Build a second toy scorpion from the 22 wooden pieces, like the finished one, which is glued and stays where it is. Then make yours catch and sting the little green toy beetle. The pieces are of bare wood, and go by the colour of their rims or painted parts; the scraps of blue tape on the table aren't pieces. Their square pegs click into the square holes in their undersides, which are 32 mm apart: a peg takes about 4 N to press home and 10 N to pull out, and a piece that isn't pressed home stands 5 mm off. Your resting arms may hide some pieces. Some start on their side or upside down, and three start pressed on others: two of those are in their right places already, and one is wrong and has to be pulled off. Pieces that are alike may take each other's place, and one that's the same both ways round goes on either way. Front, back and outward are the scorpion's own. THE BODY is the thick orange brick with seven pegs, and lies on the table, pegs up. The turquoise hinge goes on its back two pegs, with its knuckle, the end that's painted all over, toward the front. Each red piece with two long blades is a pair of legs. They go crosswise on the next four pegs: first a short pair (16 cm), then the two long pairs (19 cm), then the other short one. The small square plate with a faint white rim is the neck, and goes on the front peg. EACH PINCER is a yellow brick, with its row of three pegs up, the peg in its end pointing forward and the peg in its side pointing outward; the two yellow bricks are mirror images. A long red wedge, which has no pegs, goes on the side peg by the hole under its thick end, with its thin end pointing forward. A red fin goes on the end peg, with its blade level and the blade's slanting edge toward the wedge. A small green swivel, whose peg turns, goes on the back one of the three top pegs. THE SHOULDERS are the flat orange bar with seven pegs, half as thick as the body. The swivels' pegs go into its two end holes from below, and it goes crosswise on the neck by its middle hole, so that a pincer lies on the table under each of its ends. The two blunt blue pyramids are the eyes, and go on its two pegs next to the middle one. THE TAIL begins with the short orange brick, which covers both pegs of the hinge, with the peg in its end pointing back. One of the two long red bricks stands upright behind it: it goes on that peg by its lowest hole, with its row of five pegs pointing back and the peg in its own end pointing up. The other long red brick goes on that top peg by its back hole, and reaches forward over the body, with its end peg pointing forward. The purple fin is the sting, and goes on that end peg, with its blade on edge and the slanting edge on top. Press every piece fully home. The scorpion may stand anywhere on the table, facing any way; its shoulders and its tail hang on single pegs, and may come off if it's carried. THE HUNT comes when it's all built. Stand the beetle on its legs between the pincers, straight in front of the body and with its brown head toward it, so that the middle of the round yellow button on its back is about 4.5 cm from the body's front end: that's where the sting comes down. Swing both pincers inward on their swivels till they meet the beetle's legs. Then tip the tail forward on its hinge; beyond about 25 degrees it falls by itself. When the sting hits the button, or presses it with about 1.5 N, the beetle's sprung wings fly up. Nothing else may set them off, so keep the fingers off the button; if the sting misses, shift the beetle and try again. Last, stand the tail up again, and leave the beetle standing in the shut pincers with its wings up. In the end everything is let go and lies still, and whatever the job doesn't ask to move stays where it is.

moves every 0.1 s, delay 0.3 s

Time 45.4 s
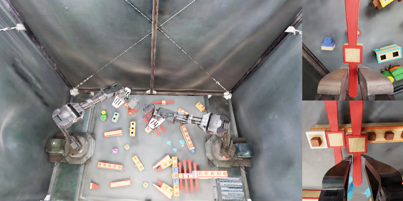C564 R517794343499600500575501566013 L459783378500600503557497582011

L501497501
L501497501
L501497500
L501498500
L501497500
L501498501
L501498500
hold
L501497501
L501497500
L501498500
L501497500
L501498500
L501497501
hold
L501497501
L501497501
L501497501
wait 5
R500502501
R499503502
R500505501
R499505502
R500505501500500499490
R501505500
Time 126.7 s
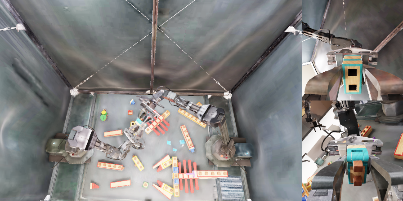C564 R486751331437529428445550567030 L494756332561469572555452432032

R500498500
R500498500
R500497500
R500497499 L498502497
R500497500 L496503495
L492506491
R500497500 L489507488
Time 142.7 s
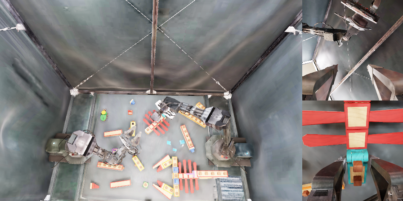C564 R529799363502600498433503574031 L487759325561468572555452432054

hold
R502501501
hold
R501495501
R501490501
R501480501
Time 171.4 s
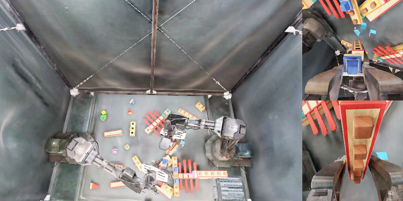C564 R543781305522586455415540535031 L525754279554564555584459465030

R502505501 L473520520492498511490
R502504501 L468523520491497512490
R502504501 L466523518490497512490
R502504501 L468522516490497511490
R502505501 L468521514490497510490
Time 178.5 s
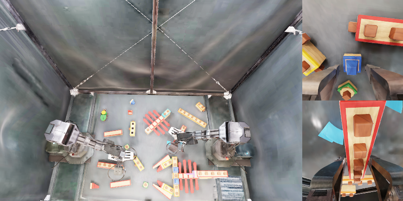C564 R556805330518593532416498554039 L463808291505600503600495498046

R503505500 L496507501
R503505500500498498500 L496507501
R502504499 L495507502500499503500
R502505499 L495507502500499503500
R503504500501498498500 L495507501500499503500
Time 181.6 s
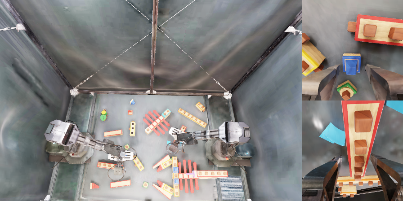C564 R557805330519593532416499555048 L463808291504600503600496498046

R495465500501500502500 L505473507
R492460499501502503500 L510470514
R485467496502507505500 L515476524
R480478494502510506500 L518484532
R477485493501511506500 L518492533499498502500
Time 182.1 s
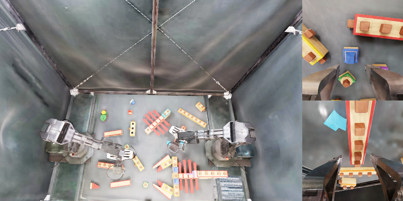C564 R557796330520593532416499555048 L463799293503600504600497498046

R476490492501511506506 L517495535499498502506
R477495492501512506506 L515498537499499503506
R476496490501512506500 L514499540499499503500
R484498494501508504500 L509501526498498503500
R483498493500508504500 L507502526498498502500
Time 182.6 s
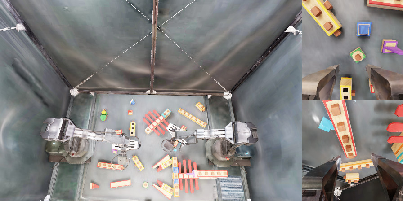C564 R549788328517594530427491568051 L470791306503600504600497498050

R480499492501510505500 L508501530
R476498490501512506500 L509500539499499503500
R483499493501507503500 L506501529499498502500
R483499493500507503505 L504502528498499502505
R480499491500510505505 L503501532498500502505
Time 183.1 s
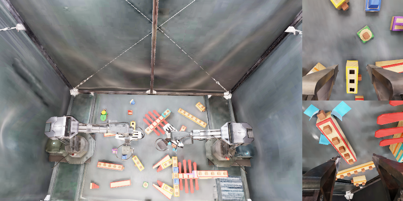C564 R542786325515595528441486579053 L474789320503600504600497499052

R477498489500512506500 L502501540498499502500
R475497487500513506500 L500500544498498502500
R475498487500514506500 L499500542498498502500
R476497488501513506500 L499500537
R476498486500514506500 L497501536
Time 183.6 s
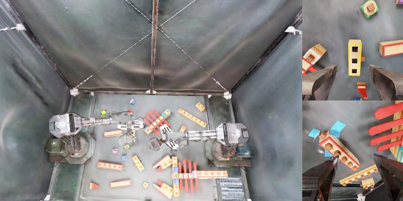C564 R534786321513596525456483588058 L476787335502600504600498499056

R473497484500515507500 L494502538
R478498486500512505500 L495503531
R476497485500513506500 L493503532
R473497481499516507500 L492502534
R470497479499519508500 L490503536
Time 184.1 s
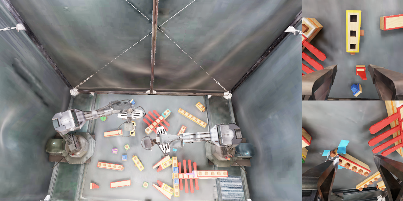C564 R525785315511597522479481596058 L475785352502600504600498501056

R469497476498520508500 L488506536498499501500
R470498474498520507500 L490513529
R470498475498520507500 L493518523
R470497474498520507500 L496522514
R471497473497519507500 L498525507
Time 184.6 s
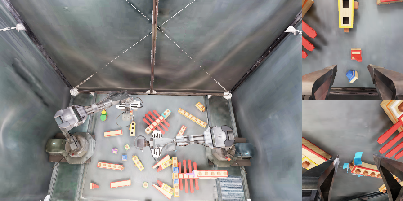C564 R514784307508598517509482598058 L471784366501600504600499501056

R473497472497520506500 L499524502
R474496472497520506500 L498524499497500502500
R476496472497519505500 L497520499497500502500
R477497472497518505500 L496518498497499502500
R479496473497517505500 L496514499497499502500
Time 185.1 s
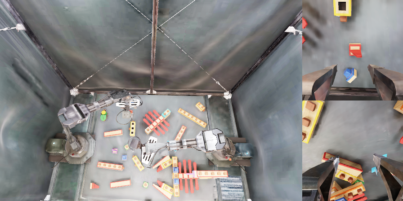C564 R503784296505599511542488590058 L470790371502600504600498501056

R481497475497516504500 L496511499
R483497476497515504500 L496510499497500502500
R484498477498514504500 L496509499
R486499479498512504500 L496509499
R487501480498511503500 L496509499
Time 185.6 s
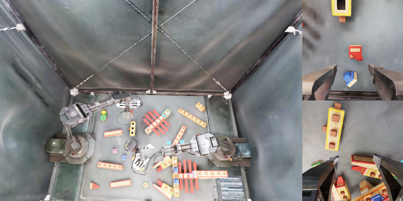C564 R495785285503600504567495574058 L470793371501600504600499501056

R488506483498509503500 L496509499
R490509486498508502500 L496509499
R493506490499505502500 L496510499497499502500
R495506495500502502500 L496508499
R495507496 L496508499
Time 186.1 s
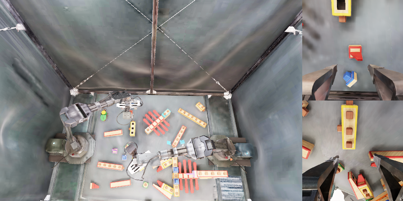C564 R491788277502600500580499560058 L470793371501600504600499501056

R497509497 L496509499
R498506498 L497509499
R499505498 L496508499
R500506498 L497508499
R499507498 L496508499
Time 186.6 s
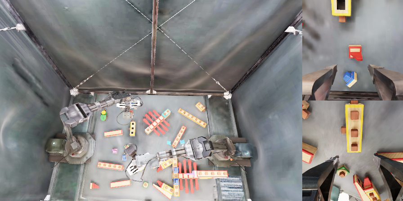C564 R490792276500600499581500558058 L470793371501600504600499501056

R499505498 L496508499
R499504499 L496508499
R499504499 L496509499
R500503499 L497508499
R500501498 L497507498
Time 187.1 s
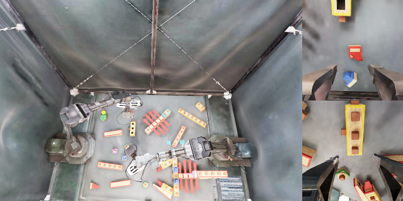C564 R490795276500600499581500558058 L470793371501600504600499501056

L498504499
L498504499
L499503499
R499499499 L499503499
R499499499 L498504499
L498504499
L499503499
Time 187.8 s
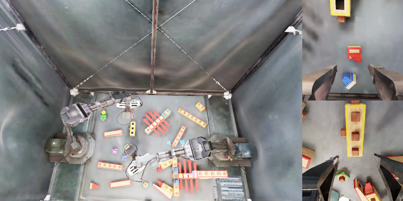C564 R490796275500600499582501558058 L470794371500600502600499502056

L498503500
L499504499
L498504499
L499503499
L499503499
L499503499
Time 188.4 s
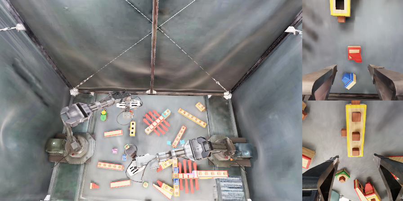C564 R489796275500600499581500558058 L470794371500600502600500502056

L498503499
L499503499
L498503500
L498503500
L499503500
L499503499
L499502500
hold
L499502499
L499502500
R500504499 L498507500
R500507499 L498511500
R500514499 L499517500
R501520499 L500522500
R500523500 L499523500
R501523500 L500522501
R501520501 L500518501
R501518500 L500515501
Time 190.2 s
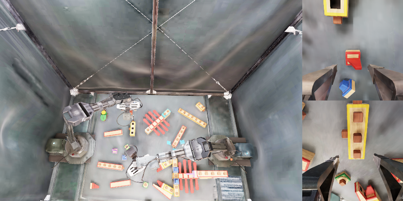C564 R489799275499600499581501558058 L469801370500600501600500502056

R501515501 L499511500
R501513501 L499509501
R501509501500501500460 L500505500500501500460
R501507500500501500460 L500503501501501500460
R501505500500501499460 L499501501501501500460
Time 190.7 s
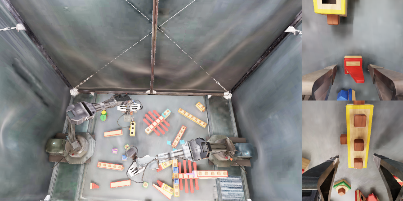C564 R489805275499600499581501558058 L469808370500600501600500502056

R500503501500500499470 L500500500500500500470
R501503500500500499470 L500501500500500500470
R500503500500500500470 L500500500500500499470
R500498500
R500493501
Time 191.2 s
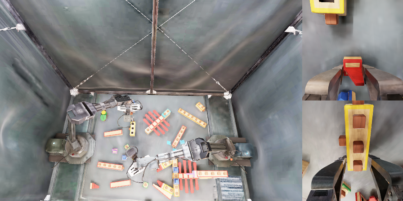C564 R489806275499600500582501558031 L469809371500600501600500501030

R500482500
R499472501
R490466505501498506490
R482464510502496511490
R476473515504492516490
R473481519506490519490
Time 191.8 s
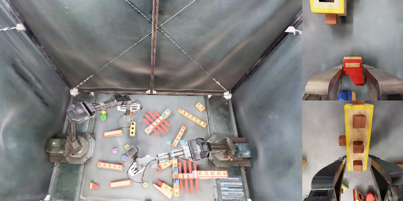C564 R491804275501600500582499558031 L469809371500600501600500501030

R474489522507489520490
R475491523507489520490
R477489523507488520490
R478487521508487520490
R480484518508486520490 L499495500
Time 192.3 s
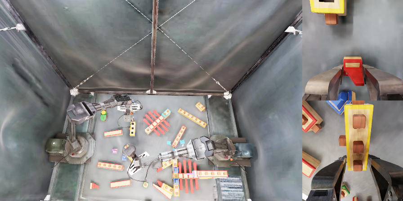C564 R481798281476597507570512570031 L469809371500600501600500501030

R482484514508485519490 L500490500
R485482511507484518490 L500480501
R487482510507484517490 L501471502
R489481507507485517490 L507460504
R492481504507485516490 L513453505502501498490
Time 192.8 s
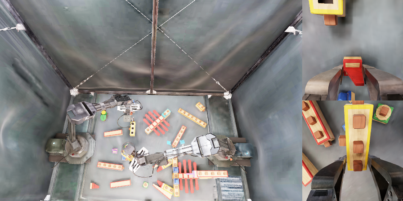C564 R474795286450586509549519585031 L468808370499600500600501501030

R494484503504489512490 L512462505502501498490
R496486502503490510490 L513462502503502498490
R497485502504490511490 L514457498503502498490
R497484500504489511490 L515453497503503498490
R498483498504489511490 L515452493503503498490
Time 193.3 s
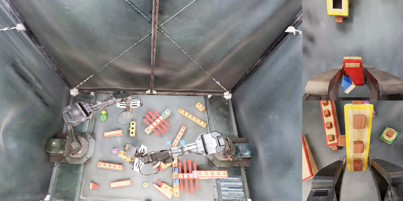C564 R472791286434575504528519594031 L469796371498600500600502501030

R500484498503489511490 L516452490503504498490
R502485496503488511490 L516452486503505498490
R500487500502492508490 L513464490503503498490
R501487499502492508490 L513466487503504497490
R504487497502491508490 L514465482504506498490
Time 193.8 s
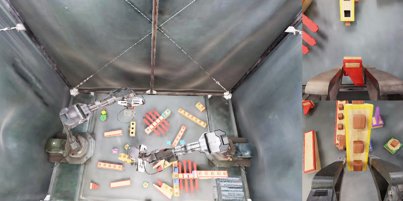C564 R472788284424565496509516598031 L474780368498600502600502497030

R505485494502489510490 L516460476504507498490
R507486493502489510490 L518461470504508497490
R508486492501489510490 L517466467504509497490
R508486493501489509490 L517467466505509497490
R504488497501493507490 L513476477504506497490
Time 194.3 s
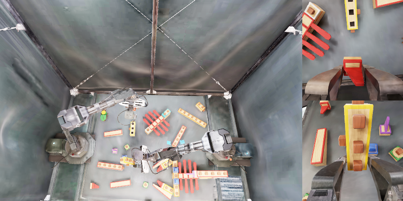C564 R474785280419557486492512599031 L478768361497600504599503489030

R506491497501494506490 L512479475503506497490
R509491495500493506490 L512480471504507497490
R510489493500491507490 L515477464505510497490
R511490493500491508490 L516479458505511497490
R511491493500492507490 L514481458504511496490
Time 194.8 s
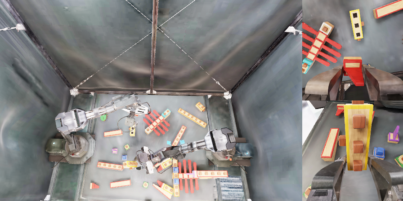C564 R478781276416549476477508597031 L483760349499600508598503478030

R511491494500492507490 L513483458504511496490
R511492494500493506490 L512485458504511496490
R511495496499493506490 L510488458504511496490
R510496495499494506490 L509488457504511496490
R506496499499496504490 L505491472503507497490
